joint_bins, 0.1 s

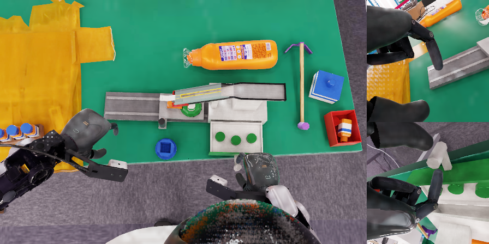R joints 22 -11 25 -113 70 17 20, 242 -150 47, 21 25 -94, 98 -3 21, 27, tips 26 125 114, 34 124 151, 23 95 76, -2 102 77, -25 106 74. L joints -20 50 -45 -115 -32 -28 9, 309 205 133, 0 -16 -99, -85 52 -9, 45, tips 48 -119 121, 48 -137 149, 20 -97 66, 0 -104 68, -17 -108 66. Camera 145 9 985, 24 0 -97, -1 -100 0

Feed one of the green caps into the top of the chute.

107 123 133 123 127 164 122 100 128 127 131 128 129 129 128 128 128 128 128 128 128 128 128 128 128 128 128 128 128 128 126 128 128 128 128 128 128 128 128 128 128 128 128 128 128 128
